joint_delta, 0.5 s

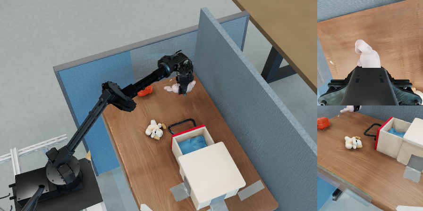R joints 22 51 -51 2 85 31, 448 182 77, 5 3 -100, -14 -99 -3, 25. Camera 151 -457 962, 18 55 -82, 95 -32 0

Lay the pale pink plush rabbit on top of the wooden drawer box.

R453419600505483448475
